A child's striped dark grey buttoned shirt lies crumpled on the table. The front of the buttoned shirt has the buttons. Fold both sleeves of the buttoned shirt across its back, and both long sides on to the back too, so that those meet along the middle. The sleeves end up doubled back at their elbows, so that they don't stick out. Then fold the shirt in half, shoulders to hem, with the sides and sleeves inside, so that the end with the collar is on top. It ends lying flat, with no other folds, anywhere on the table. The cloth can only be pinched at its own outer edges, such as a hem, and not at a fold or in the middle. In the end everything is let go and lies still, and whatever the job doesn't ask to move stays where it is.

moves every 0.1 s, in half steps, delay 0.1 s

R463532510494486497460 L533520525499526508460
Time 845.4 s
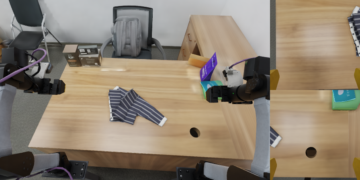C555 R589629335503589545600498498093 L402630346505588547600497495093

R428562519487472493460 L563540550498552516460
R398588526485460489460 L589558572496574522460
R399590532487460487476 L593568583499582526476
R407590537491466487486 L591566586503584528485
R410594543492468485500 L591564584507586527500
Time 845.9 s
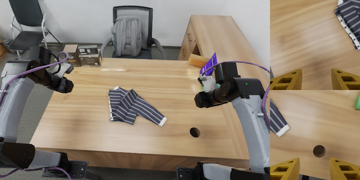C555 R570646338496594533596495526031 L419641357515591539589504455031

R412602543494468484500 L593566585509588527500
R414604543494468484500 L593568585510590525500
R416606542497470486500 L593566587512590523500
R416608542499468486500 L595562591516592521500
R415612538498466484500 L601560591518594518500
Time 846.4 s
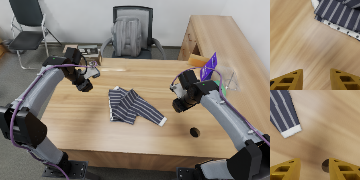C555 R551668343498597524587490549031 L437658372519594528552514416030

R417612538500464484500 L605566588515596515500
R427602535501466486500 L607574584513596513500
R437590530503470488500 L608580580513598511500
R462554524503480492500 L610586576511598509500
R481526514503488494500 L611590572511600509500
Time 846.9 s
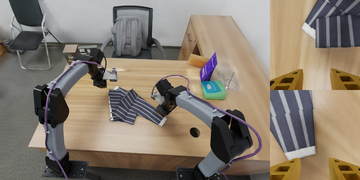C555 R537688348500598520574486566031 L456676390522595522497523403030

R495508509504494496500 L600582559507590507500
R500504504502496496500 L586576538503582508500
R500504500 L553550503494558505500
R500504498 L526528477488536503500
R500504498 L506514459484520504500
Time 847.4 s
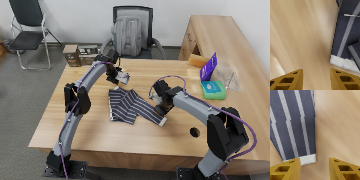C555 R536688349501597522573484567031 L472688403527594521457531415030

R500504498 L505506465486512501500
R500504498 L507510467486510499500
L507508469486508499500
L507508473488506499500
L506508481490504499500
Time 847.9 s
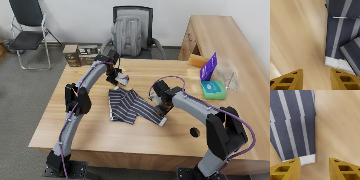C555 R536689349502598522572484568031 L472687401527595517453528416030

L505512485492502501500
L501510494
L498506496
hold
hold
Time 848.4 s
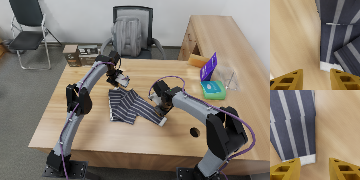C555 R536689349502598522572484568031 L472689399527595513452525416030

hold
hold
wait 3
L500496504
L501494506
L501494506
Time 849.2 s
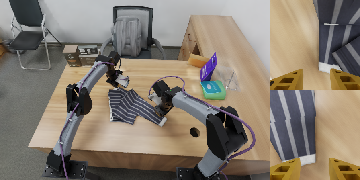C555 R536689349502598522572484568031 L472690398527596512452524416030

L501494506
L501494506
L500494504
L500494504
R506520501502500500493 L509514505504500498494
R510536501502502500493 L515530505504502498494
R516550500 L518540504
R520556498 L525522510508502497500
R518550502 L527512513510502495500
R517538504 L521512510508502497500
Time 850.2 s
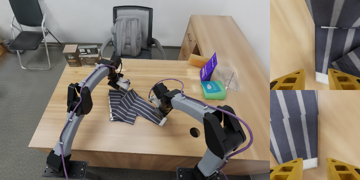C555 R537695348502598521571484568025 L474697398527596512451524416025

R517532506 L515516507
R517532506 L509518505
R517534504 L508522503
R516534502 L508528501
R516534500 L508530499
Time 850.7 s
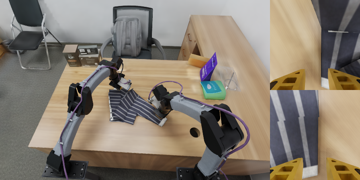C555 R537699349502598522571483568025 L475699399528595513451526417025

R516526500 L508524501
R516522500 L506522499
R516516500 L504516500
R518516498 L504516498
R518516496 L504516498
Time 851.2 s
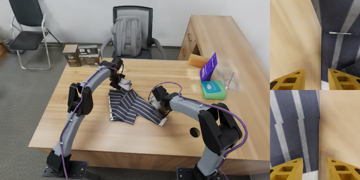C555 R536700350501597523571483568025 L476700400528595514451527417025

R518516496 L504518496
R516512496 L504516496
R508506499 L502514496
L500508500
L498506500
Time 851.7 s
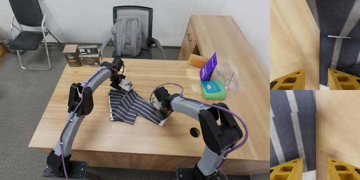C555 R539702349502597522572483567025 L477701399528595514450527418025

L496506500
L496506500
L498506500
L496506500
L496506500
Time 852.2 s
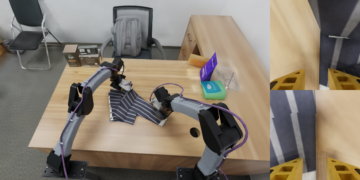C555 R539702349502597522572483567025 L477701399528595514451526417025

hold
hold
R500500500500500500475 L498500500500500500475
R500500500500500500475 L498500500500500500475
R500500500500500500490 L498500500500500500489
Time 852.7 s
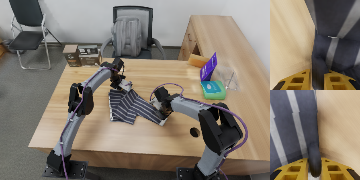C555 R539702349502597522572483567012 L477702399528595513451526417012

R500500500500500500490 L498500500500500500489
R500500500500500500490 L498500500500500500489
hold
hold
hold
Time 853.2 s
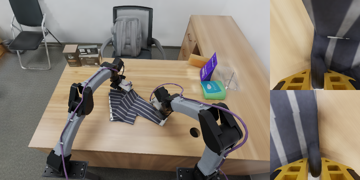C555 R539702349502597522572483567012 L476702399528595513451526417012

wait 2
R509472505502492498490 L488470499502494498490
R517444510506486495490 L476442498504490498490
R530404519509476493490 L459400496510482495490
R535364529513468493490 L443358495513476493490
R545346552521454492490 L421332494521464490490
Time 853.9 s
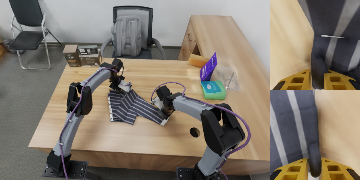C555 R543696351503597523566481573012 L473699396527596512454524414012

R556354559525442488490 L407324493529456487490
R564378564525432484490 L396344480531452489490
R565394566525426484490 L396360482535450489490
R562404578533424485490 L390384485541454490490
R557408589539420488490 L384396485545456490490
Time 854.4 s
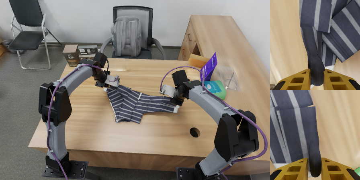C555 R558677365502593538537464586012 L453677388524592529479535408012

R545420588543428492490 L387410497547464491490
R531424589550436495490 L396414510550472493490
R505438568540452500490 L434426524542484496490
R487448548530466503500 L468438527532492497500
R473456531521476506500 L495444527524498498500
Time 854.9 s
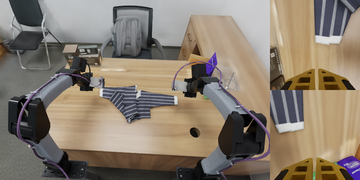C555 R569671376494586551508449586000 L435671385519586547496549413000

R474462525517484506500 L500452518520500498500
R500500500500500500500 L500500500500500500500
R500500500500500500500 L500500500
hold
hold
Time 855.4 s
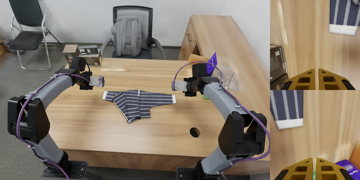C555 R568670376492585552505448585000 L435670386520585549496550414000

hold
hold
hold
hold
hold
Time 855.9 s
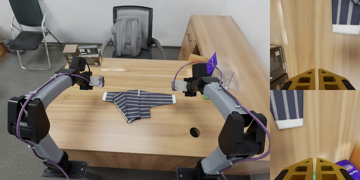C555 R568670376492585552505448585000 L435670386520585549496550414000

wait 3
R450498479497522514530 L515500492491476489526
R401498457495544529530 L531502487482452478526
R359496437494564541520 L543502484477432470518
R345482433497576549500 L555500483475422466500
R355476438501588552500 L553500483474414464500
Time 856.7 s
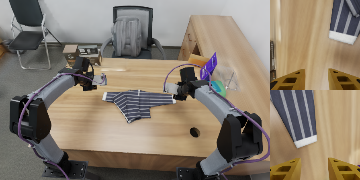C555 R548673368489587548526456586030 L440671384518587545522541411025

R368482443501594554500 L546500481475408466500
R370496442501596556500 L544502482475404466500
R368502446504596558500 L544502480477402468500
R367506451506596562500 L544502480479400470500
R365516455504596564500 L544502480481400472500
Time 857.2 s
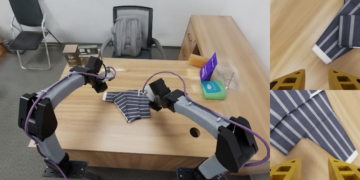C555 R518674353486585550572474564030 L450672380513591540571519432025

R365534457502594566500 L544502482483400473500
R365544459501592568500 L542502480486398475500
R378532468502582564500 L536502482490406479500
R389518477506574562500 L530502483492414481500
R428496499509556547500 L513500491495440488500
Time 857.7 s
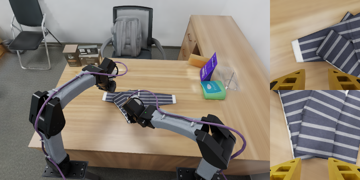C555 R493686340483583553596503527030 L460673376506593536598502478025

R455478514511540535500 L502498496497462494500
R476468524512526523500 L494498501500478500500
R482470522512518515500 L496498500502488502500
R486474519511512511500 L498496502502492502500
R488476517511510507500 L498496502
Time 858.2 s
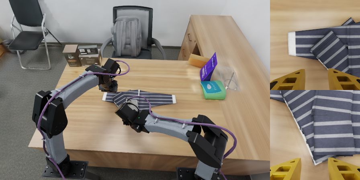C555 R489685340480580556598515513030 L460673375504593536600498494025

R489482515509506505500
R493490509506504503500
R496498502
R498504498
R500506496
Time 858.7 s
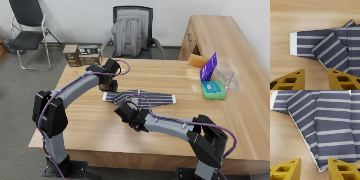C555 R487682342480577561598518509030 L460673376502593536600499495025

R499504494
R499502494
R500502496
hold
hold
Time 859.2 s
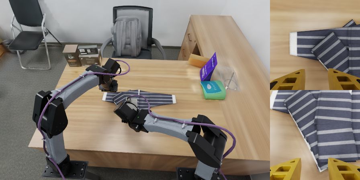C555 R487683342480577561598517510030 L460673376502593536600499496025

hold
R496520518500496498500 L489500509
R491536533500494498500 L481500514
R490546543498492498500 L474500519
R490540545498492498500 L472500519
R488522543498492502500 L472500519
R483504534501492506500 L479500514
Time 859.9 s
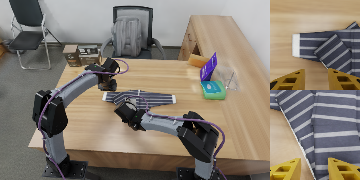C555 R487691347483578560598514511030 L457673378501593537600500497025

R484504526501492506500 L485500512
R488508521498492504500 L487500511
R490514521498494504500 L487500511
R492516519498494502500 L485500512
R492514519498494504500 L485500512
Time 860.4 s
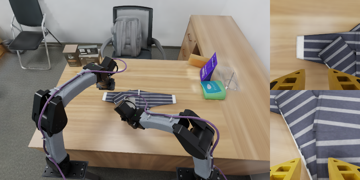C555 R485694349481577560598514513030 L455673379501593537600501496025

R492514519498494504500 L487500511
R494512519498496504500 L489500511
R495508515 L493500509
R495504513496496502500 L497500506
R497500510496496502500 L497500506
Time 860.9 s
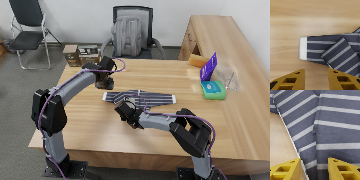C555 R484696350480577561598515513030 L453673380500593537600501496025

R497500510496496502500 L499500506
R497502510 L498500504
R497502510
R499502508
hold
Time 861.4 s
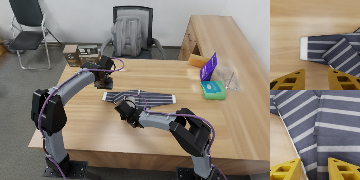C555 R484696352479577560598516514030 L453673380502593536600500495025

hold
hold
hold
hold
hold
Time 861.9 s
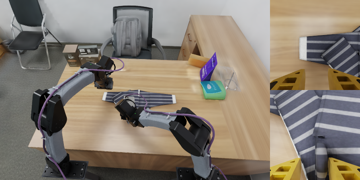C555 R484696352478578559598516515030 L453673380502593536600500495025

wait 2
R502500500500500500471
R502500500500500500471
R502500500500500500489
R502500500500500500490
R502500500500500500490
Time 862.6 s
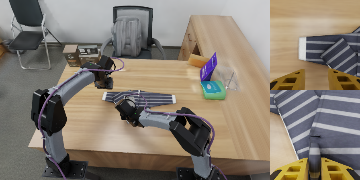C555 R484696352478578559598516515012 L453673380503593536600499495025

R502500500500500500490
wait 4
R504484500
R506470499
R512448501
R514426501
R524408504502500504490
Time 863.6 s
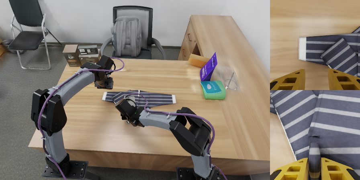C555 R486695352480579558598514515012 L453673380503593536600499495025

R531396505503500508490
R545406506501500510490
R555424503499500512490
R562444500497498514490
R568460493495496515490
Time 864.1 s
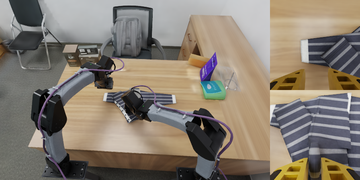C555 R493680355475577559597521513012 L453673380503593536600499495025

R560472492498496516490
R546472496500496518490
R522474494502494516490
R502474496503494514490
R493474495505494510490
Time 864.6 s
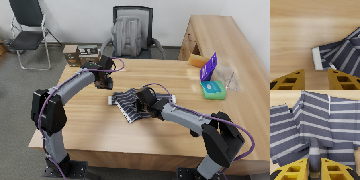C555 R504680356472578556596527511012 L453673380502593536600499495025

R493476493505496508490
R497478494505498506490
R497478494505498506490
R497480494505498506490
R498484496504498504490
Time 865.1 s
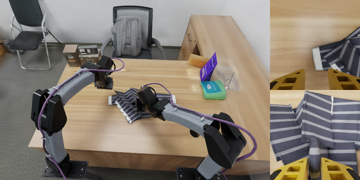C555 R503677355469576557595529513012 L453673380502593536600499495025

R498492498
hold
hold
hold
hold
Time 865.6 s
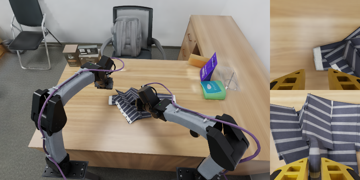C555 R503676355468575558595529514012 L453673380502593536600499495025

hold
hold
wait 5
R520496504499500508490
R541492506497500514490
R555496509496500522490
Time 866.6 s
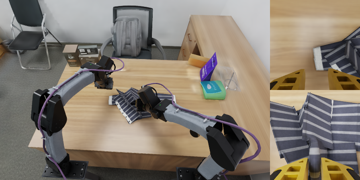C555 R505678354467576556594531514012 L453673380502593536600499495025

R558496514499502530490
R543502512499498532490
R529506509499496530490
R509496509500494524490
R495486509504494516490
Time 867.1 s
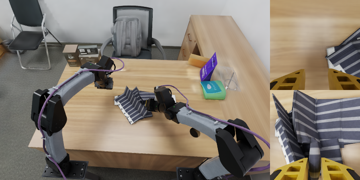C555 R517681356458572555589545509012 L453673380502593536600499495025

R489482507505494512490
R490484505505496508490
R494488505503498506490
R498490504
R500492504
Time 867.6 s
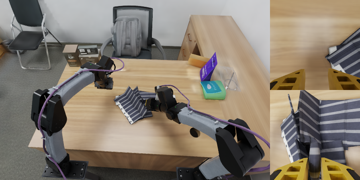C555 R515679356454570555587548512012 L453673380502593536600499495025

R500494504
R500496502
R500496502
hold
R488496499501500494490
R474494497503500486490
R455492494504500478490
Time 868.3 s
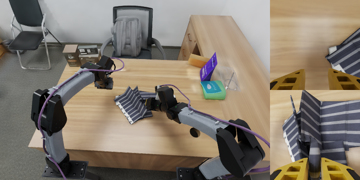C555 R515678356453569555586549513012 L453673380502593536600499495025

R439492494505502469490
R439506494503504466490
R449528493498508460490
R459544492496512460490
R459548492496512462490
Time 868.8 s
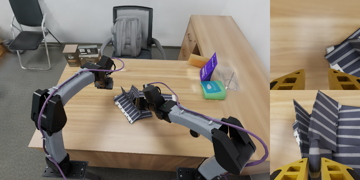C555 R500674355459571557591537520012 L453673380502593536600499495025

R465546493497514466490
R471544495497514470490
R488538497496514476490
R502532498496512480490
R510528497496512484490
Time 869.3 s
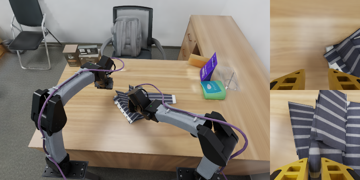C555 R493677354467574558594527519012 L453673380502593536600499495025

R510526497497510486490
R506526497497508488490
R504526496495508488490
R504524496495506488490
R504516496497504492490
